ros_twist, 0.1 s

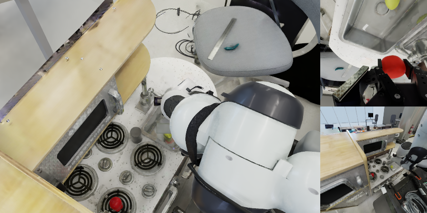R 586 -193 118, 31 -48 -82, 84 54 0, 43. Camera 306 308 1054, 28 -42 -86, -83 -56 0

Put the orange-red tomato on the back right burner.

twist: {linear: {x: 0.031, y: 0.129, z: 0.028}, angular: {x: -0.09, y: -0.07, z: 0.25}}
gripper: {position: 0.003}
